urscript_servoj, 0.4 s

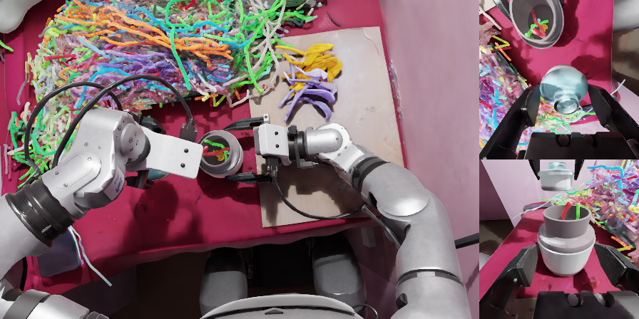R joints -54 -20 91 55 71 -43 49, 265 54 47, 4 98 -18, 100 -4 -2, 79. L joints -104 75 -98 -21 -17 35 -70, 256 165 130, -2 1 -100, -95 31 2, 67. Camera 156 -17 718, 14 8 -99, -10 -99 -10
servoj([-0.9440, -0.3418, 1.5827, 0.9622, 1.2306, -0.7524, 0.8488]) # right
rq_move(1) # right
servoj([-1.8136, 1.3057, -1.7167, -0.3747, -0.3015, 0.6127, -1.2250]) # left
rq_move(39) # left

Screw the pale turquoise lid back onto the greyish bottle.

servoj([-0.9533, -0.3342, 1.5900, 0.9660, 1.2184, -0.7459, 0.8437]) # right
rq_move(13) # right
servoj([-1.8370, 1.0891, -1.6549, -0.3861, -0.3869, 0.8623, -1.1866]) # left
rq_move(80) # left
